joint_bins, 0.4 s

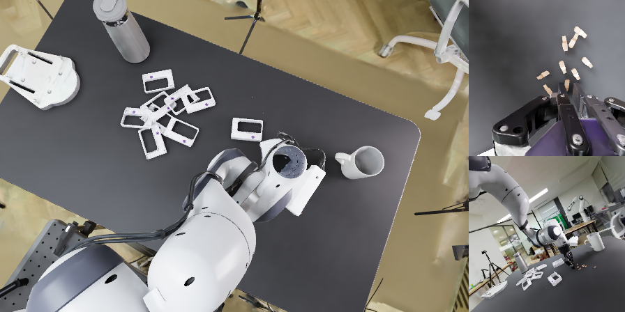R joints -30 36 9 -117 -9 152 -97, 552 -208 13, 0 0 -100, -99 13 0, 16. Camera 400 -163 964, 18 9 -98, 47 -88 0

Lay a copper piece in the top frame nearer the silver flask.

128 128 128 128 127 128 128 1
